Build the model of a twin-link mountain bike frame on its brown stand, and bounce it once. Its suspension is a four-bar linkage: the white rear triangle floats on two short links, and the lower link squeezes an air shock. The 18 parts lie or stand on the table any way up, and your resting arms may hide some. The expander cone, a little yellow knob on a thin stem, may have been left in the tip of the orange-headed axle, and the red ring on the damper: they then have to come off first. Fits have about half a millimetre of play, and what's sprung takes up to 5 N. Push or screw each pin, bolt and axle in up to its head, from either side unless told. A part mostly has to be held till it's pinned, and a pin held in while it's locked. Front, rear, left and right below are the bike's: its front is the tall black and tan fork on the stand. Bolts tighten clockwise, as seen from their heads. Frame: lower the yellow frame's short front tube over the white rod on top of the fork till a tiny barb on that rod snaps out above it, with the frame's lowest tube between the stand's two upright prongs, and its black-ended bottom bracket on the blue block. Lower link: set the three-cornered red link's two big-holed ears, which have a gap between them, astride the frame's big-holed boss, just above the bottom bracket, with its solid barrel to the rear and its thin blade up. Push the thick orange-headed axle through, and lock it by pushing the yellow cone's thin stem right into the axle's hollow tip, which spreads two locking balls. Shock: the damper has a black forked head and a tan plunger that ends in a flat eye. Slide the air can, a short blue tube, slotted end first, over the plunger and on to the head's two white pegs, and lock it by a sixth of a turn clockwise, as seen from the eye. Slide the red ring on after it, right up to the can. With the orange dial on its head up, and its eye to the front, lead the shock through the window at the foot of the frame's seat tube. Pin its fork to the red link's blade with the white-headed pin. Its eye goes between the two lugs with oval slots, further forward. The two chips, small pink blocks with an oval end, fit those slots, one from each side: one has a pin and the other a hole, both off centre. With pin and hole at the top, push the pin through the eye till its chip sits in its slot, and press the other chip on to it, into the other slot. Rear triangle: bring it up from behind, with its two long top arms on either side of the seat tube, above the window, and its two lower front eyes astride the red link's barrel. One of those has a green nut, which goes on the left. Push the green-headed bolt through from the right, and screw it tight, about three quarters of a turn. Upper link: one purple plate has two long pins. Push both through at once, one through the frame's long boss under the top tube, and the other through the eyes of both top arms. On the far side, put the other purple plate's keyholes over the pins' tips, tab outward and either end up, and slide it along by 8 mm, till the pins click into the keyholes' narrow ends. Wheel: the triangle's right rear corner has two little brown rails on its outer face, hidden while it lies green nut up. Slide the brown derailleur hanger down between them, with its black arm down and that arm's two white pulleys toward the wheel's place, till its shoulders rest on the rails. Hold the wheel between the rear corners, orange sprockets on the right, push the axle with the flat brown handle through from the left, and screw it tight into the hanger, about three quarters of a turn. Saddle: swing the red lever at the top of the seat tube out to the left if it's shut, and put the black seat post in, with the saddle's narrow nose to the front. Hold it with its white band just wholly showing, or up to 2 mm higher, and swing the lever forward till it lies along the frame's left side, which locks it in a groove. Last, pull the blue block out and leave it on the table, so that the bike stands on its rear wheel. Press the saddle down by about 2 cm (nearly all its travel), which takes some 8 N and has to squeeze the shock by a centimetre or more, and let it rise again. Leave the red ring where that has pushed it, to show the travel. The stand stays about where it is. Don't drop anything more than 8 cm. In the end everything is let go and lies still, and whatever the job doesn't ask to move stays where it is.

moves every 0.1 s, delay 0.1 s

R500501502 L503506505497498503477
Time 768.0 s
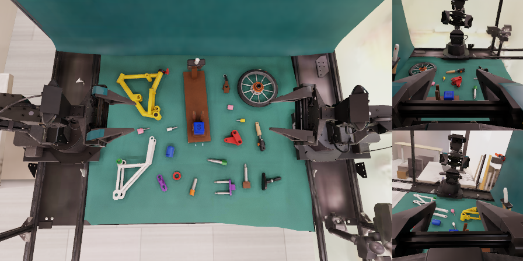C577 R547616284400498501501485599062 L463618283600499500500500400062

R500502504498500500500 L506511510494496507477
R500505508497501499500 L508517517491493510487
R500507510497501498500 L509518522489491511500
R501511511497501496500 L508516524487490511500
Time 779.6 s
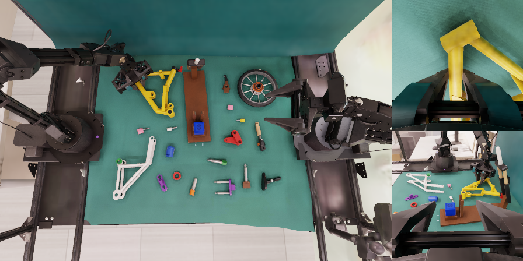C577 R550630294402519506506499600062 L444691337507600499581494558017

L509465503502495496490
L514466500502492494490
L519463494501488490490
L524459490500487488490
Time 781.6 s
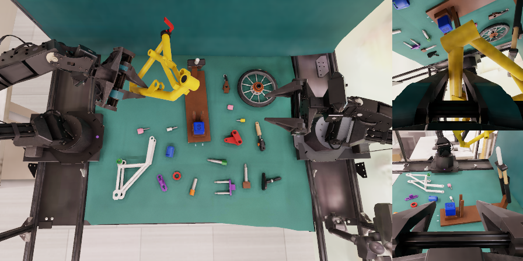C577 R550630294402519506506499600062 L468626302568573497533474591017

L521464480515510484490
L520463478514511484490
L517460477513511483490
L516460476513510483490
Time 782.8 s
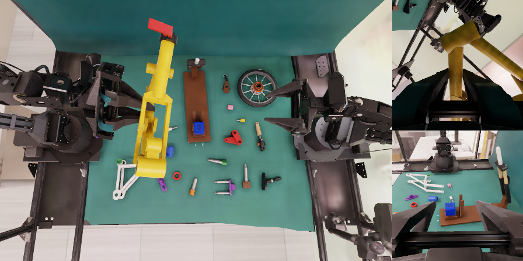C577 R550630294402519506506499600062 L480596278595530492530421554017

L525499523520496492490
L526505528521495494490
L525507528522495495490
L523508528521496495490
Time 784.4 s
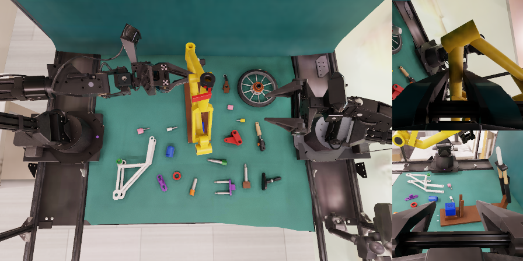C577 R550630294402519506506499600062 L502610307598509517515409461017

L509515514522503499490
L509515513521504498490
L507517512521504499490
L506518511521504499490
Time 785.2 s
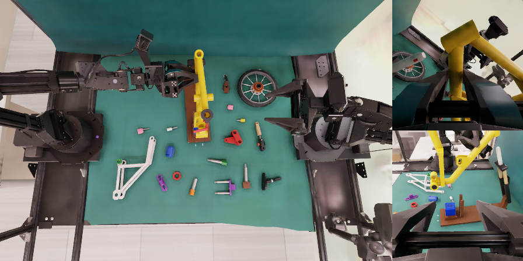C577 R550630294402519506506499600062 L506624314600502510509439421017

L501507505504501499490
L501506505
L501505505
L500506505501500498490
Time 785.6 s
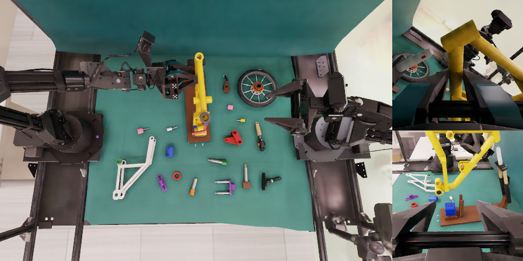C577 R550630294402519506506499600062 L506627315600502509508442419017

L500505506
L500503505501500498490
L501500505
L501499503
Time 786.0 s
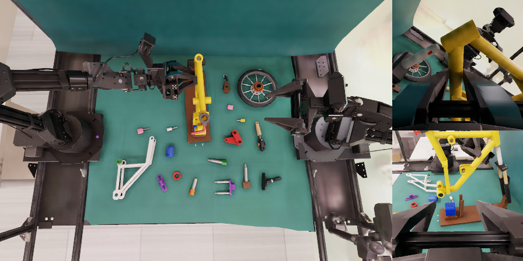C577 R550630294402519506506499600062 L506629316600502508508442419017

L501498503
L500497502
L500497502
L500497502
L500498502
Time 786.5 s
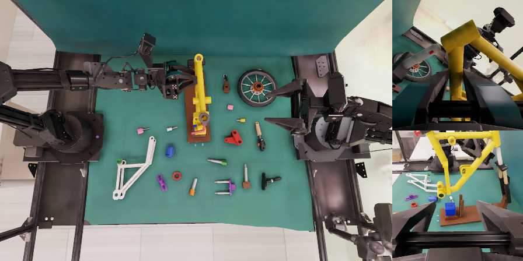C577 R550630294402519506506499600062 L506629316600501508507442419017

L501499502
L501498501
L501498501
L501497501
L501498500
hold
L501498500
L501498500
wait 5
L499500500
hold
L499500500
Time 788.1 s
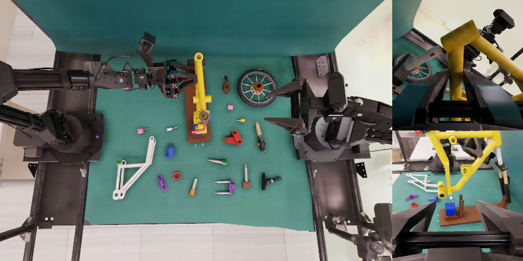C577 R550630294402519506506499600062 L506629317600500508507443418017

L499502500
L499502501
L499503500
L499505501
L499506502
L499505502
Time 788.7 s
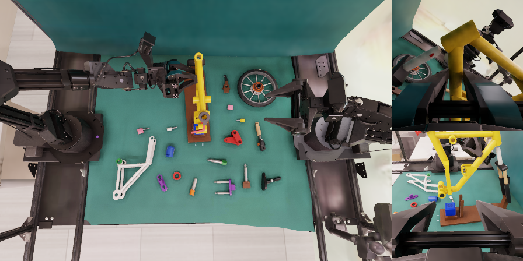C577 R550630294402519506506499600062 L506629317600500508506443418017

L498504501
L499504500
L499503500
L499504500
L499503500
L499503500
L499503499
hold
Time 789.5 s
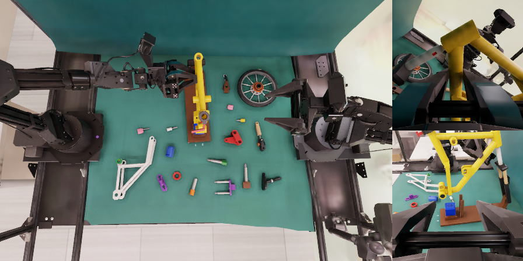C577 R550630294402519506506499600062 L506630317600500508507443418017

hold
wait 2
L500503501
L499505502
L500506504
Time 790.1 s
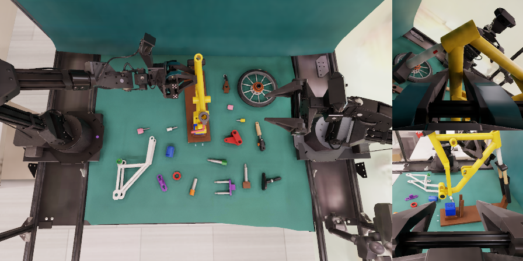C577 R550630294402519506506499600062 L506630317600500508507443418017

L499507504
L499507504
L500507504
L500507504501500501490
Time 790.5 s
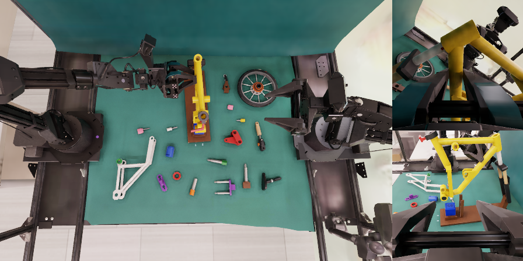C577 R550630294402519506506499600062 L506633319600500508507443418017

L499508504
L499508504
L500509505
L500509505
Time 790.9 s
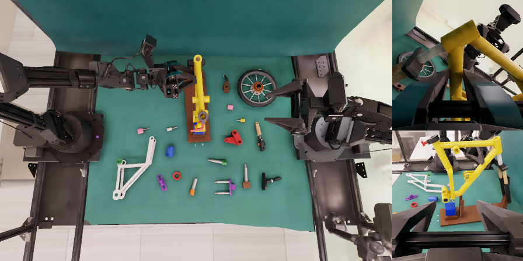C577 R550630294402519506506499600062 L506635320600501508507443418017

L500508504
L500508503
L499509504
L499509504
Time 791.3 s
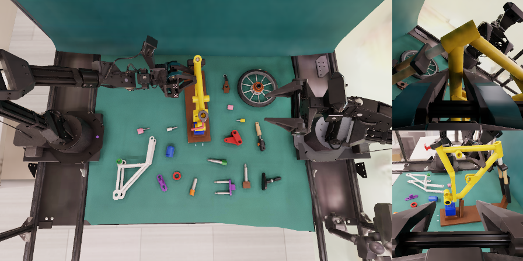C577 R550630294402519506506499600062 L506638321600501508507443418017

L499508504
L500507504
L500508503
L500507504
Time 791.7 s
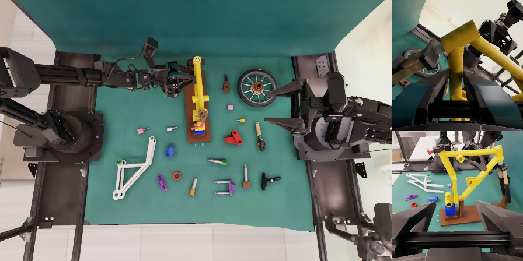C577 R550630294402519506506499600062 L505641322600501508507443418017

L499508504
L499507503
L499507503
L500505502
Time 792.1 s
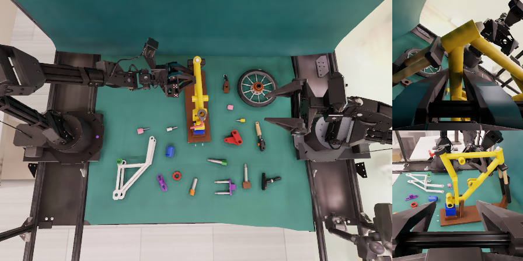C577 R550630294402519506506499600062 L505642323600501508507443418017

L500504501
L500503501
L499503501
L500503501
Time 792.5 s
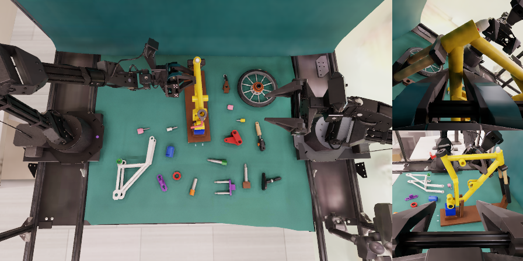C577 R550630294402519506506499600062 L505643324600501508507443418017

L499503501
L500505501
L499504502
L499505502
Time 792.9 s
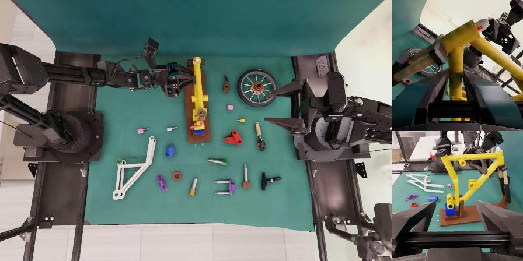C577 R550630294402519506506499600062 L505643324600500508506443418017

L499506502
L499506502
L500506502
L500506502
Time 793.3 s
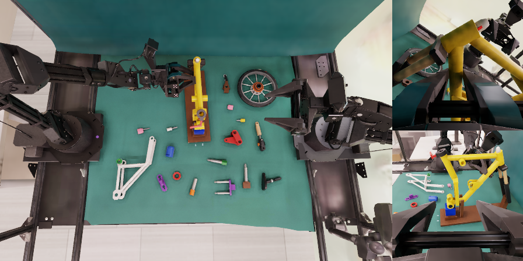C577 R550630294402519506506499600062 L505643324600499508506443418017

L499506502
L499506502
L499506502
L499506502
L499506502
L500503501500500501514
L500500500500500500514
L500500500500500500512
hold
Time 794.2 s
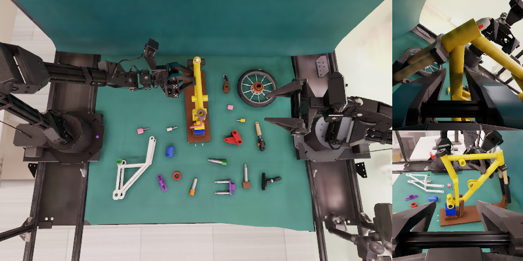C577 R550630294402519506506499600062 L505643324600499507506443418030

hold
hold
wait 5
R496500505497503499477
R491499511494506499477
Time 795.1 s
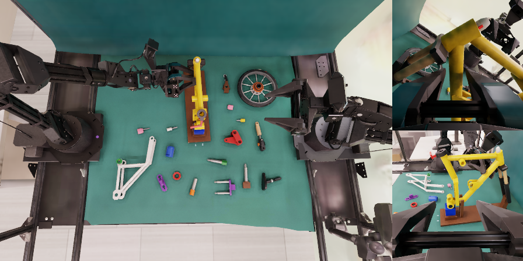C577 R550631294402520507507500600052 L505643324600499507506443418030

R487500518491510497487
R484499520489512496500
R484502520488513494500
R484506519487514493500
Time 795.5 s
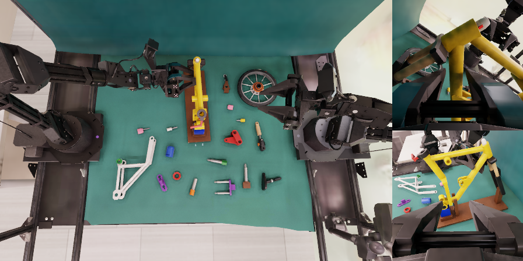C577 R545632301405527518522512597040 L505643324600499507506443418030

R485509517488513492500
R486511515489513492500
R488513511489512491500
R488514508488512490500
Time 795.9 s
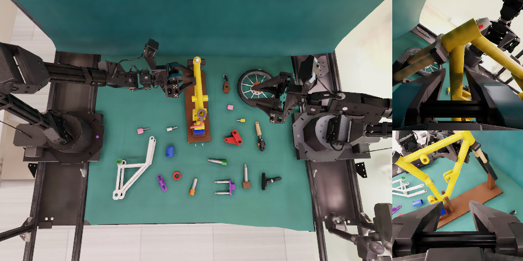C577 R541637306412539527537522590040 L505643324600500507506443418030

R490517505488511489500
R491519503487511489500
R493520500488510488500
R494519496489509488500
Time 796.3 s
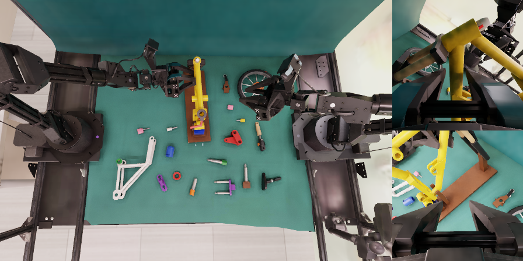C577 R538646309425558532556529578040 L505643324600500507506443418030

R496520493489509487500
R497520491490508487500
R498520488490508487500
R499520486490507487500
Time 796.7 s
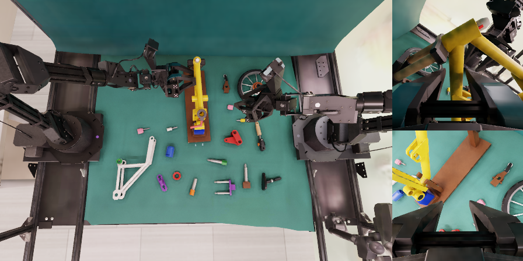C577 R537655307439573531568528568040 L505643324600500507506443418030

R500519482490507487500
R501518481490507487500
R503518478490506486500
R504517477490505485500
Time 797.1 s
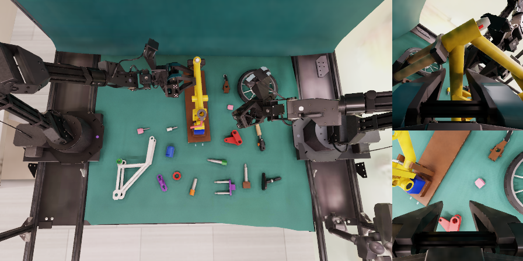C577 R538665300459588524580522556040 L505643324600500507506443418030

R505516475490505485500
R506515473490504485500
R507513471490503485500
R507512470490503485500
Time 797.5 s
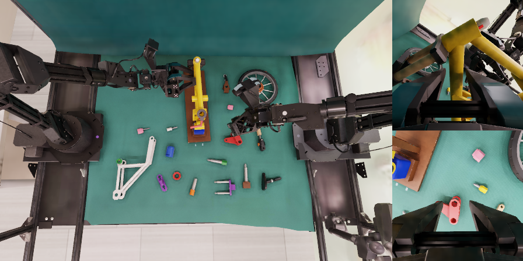C577 R541673291480597514587511548040 L505643324600500507506443418030

R507510470490502486500
R508508471491502487500
R506504476493501490500 L491500499
R505501480495500492500 L481499499
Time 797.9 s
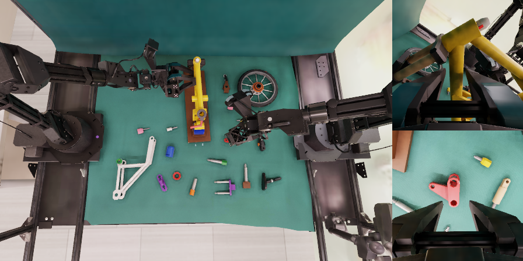C577 R544678282499600503590500544040 L505643323600500507506443418030

R502498488497499496500 L475495496503501499500
R500496494 L474490494505502499500
R498494498 L485484491508502498500
R499494499 L495481490510503498500
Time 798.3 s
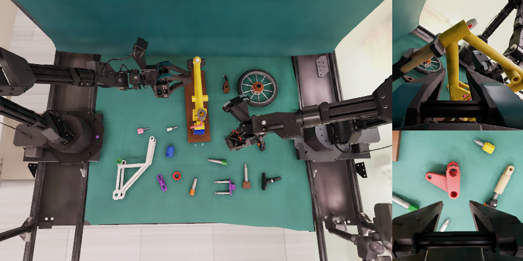C577 R545679279504600500590497543040 L498640322600498507505447415030

R498494499 L502480489511503498500
R498494500 L504480488511503498500
R499495500 L506478487512503497500
R499496500 L507477487512504497500
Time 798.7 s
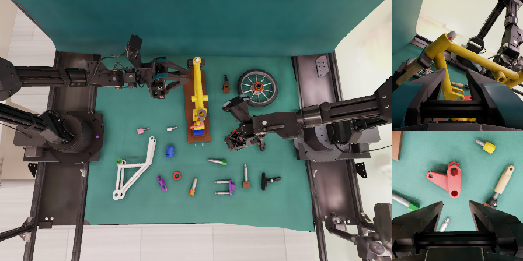C577 R545678279503600500590498544040 L497633319600495504501460409030

R499498500 L506477487511503497500
L506478489510503497500
L505478488510503497500
L505476487511503497500
